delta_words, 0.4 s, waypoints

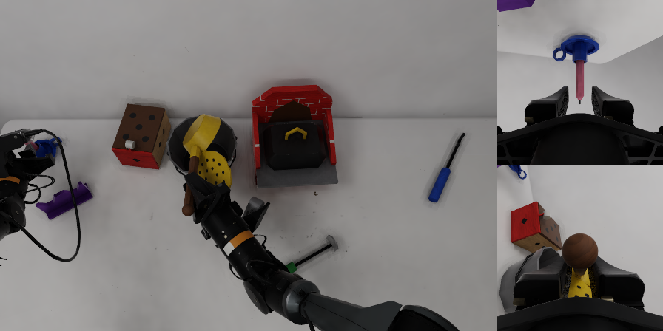R -103 605 259, -60 5 79, 24 -94 25, 17. L -476 674 359, -32 49 81, -93 0 -36, 32. Camera 776, 0 90 44, 100 0 0

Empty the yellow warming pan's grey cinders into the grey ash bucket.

R right 2 up 2 away 1 tipaway 1 close 17 L right 0 tipaway 0 close 1
